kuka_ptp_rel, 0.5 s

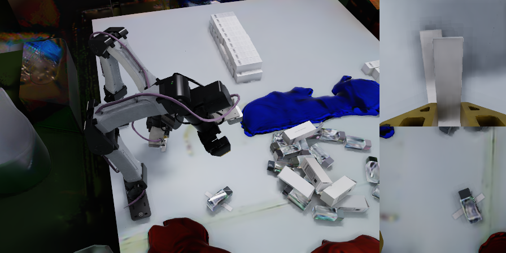R joints -12 76 97 -83 -6 -12, 276 -251 319, 48 0 -88, 3 -100 1, 94. L joints -57 93 54 -51 0 56, 145 -8 44, 0 0 -100, -93 38 0, 15. Camera 38 -748 1086, 18 58 -80, 96 -29 0

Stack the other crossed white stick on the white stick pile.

L: PTP_REL {A1 0.52, A2 2.05, A3 -0.34, A4 2.35, A5 0.00, A6 0.54}
L: GRIP(10.1)
